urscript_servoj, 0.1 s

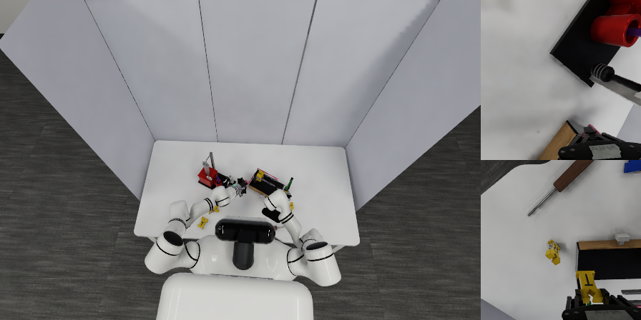R joints 27 128 -110 -93 -13 95 244, 395 -189 146, 47 -25 -85, 46 89 0, 36. L joints -48 -119 134 51 -15 -31 -170, 469 13 60, 57 -30 -77, 82 30 49, 0. Camera -151 -2 1458, 48 3 -88, 7 -100 0
servoj([0.4775, 2.2381, -1.9236, -1.6156, -0.2311, 1.6508, 4.2636]) # right
rq_move(106) # right
servoj([-0.8335, -2.0700, 2.3325, 0.8854, -0.2561, -0.5483, -2.9687]) # left
rq_move(255) # left

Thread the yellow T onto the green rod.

servoj([0.4984, 2.2027, -1.9478, -1.6079, -0.1894, 1.6530, 4.3051]) # right
rq_move(154) # right
